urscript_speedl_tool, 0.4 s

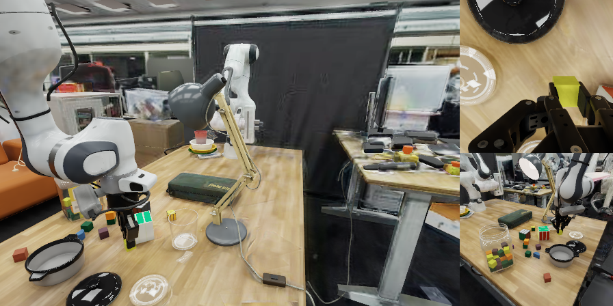R -273 428 524, 0 100 0, -62 0 78, 26. Camera 493, 0 30 95, 100 -2 0

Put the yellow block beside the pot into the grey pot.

speedl(in_tool([0.101, 0.055, -0.039, 0.00, -0.14, 0.06]), a=5)
rq_move(255)
